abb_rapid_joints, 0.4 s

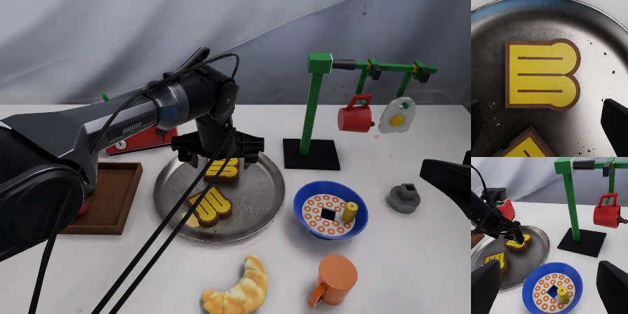R joints -25 54 -24 82 57 -92, 268 -253 242, 82 47 -33, 41 -88 -24, 75. L joints -37 136 -116 11 58 -35, 470 26 62, 34 -1 -94, -5 -100 0, 92. Camera 17 -5 497, 73 0 -68, -1 -100 -1
T_ROB_R: MoveAbsJ [-25.3,54.3,-24.0,81.6,57.0,-91.8], vmax, fine, tool0;
T_ROB_R: g_MoveTo 75.4;
T_ROB_L: MoveAbsJ [-36.7,135.5,-115.6,10.8,58.2,-34.8], vmax, fine, tool0;
T_ROB_L: g_MoveTo 91.9;

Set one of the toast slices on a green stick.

T_ROB_R: g_MoveTo 76.1;
T_ROB_L: MoveAbsJ [-36.4,137.1,-115.4,11.1,56.4,-34.5], vmax, fine, tool0;
T_ROB_L: g_MoveTo 92.0;
